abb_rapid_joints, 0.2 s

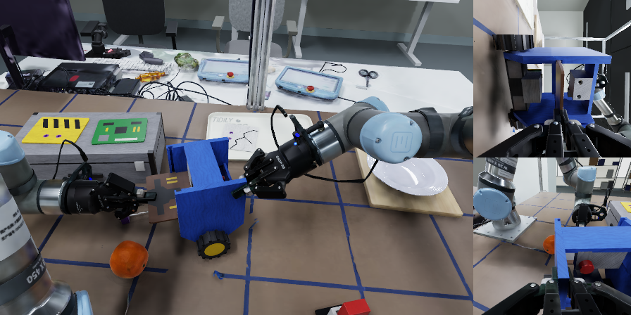R joints 96 -75 114 -103 -31 -119, 406 35 179, -31 83 -46, 94 35 -1, 13. L joints -54 -115 -124 -120 31 91, 413 226 124, 10 -99 -1, 0 -1 100, 5. Camera -30 24 642, 76 3 -65, 7 -100 4
T_ROB_R: MoveAbsJ [96.1,-75.4,113.7,-103.4,-30.8,-119.3], vmax, fine, tool0;
T_ROB_R: g_MoveTo 13.4;
T_ROB_L: MoveAbsJ [-53.5,-115.4,-123.7,-120.0,31.1,90.8], vmax, fine, tool0;
T_ROB_L: g_MoveTo 4.8;

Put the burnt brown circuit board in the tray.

T_ROB_R: g_MoveTo 0.3;
T_ROB_L: MoveAbsJ [-51.0,-115.3,-124.0,-119.9,33.6,90.9], vmax, fine, tool0;
T_ROB_L: g_MoveTo 0.5;
